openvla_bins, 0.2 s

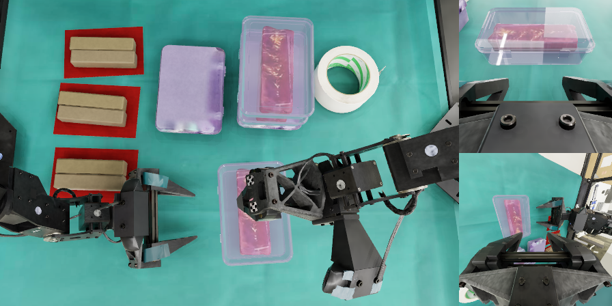R 46 70 518, -58 29 76, -80 -9 -59, 63. L -67 106 638, 86 6 51, 6 98 -21, 64. Camera 680, 3 -21 -98

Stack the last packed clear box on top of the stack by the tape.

142 130 144 128 129 127 200 133 129 130 129 128 129 253
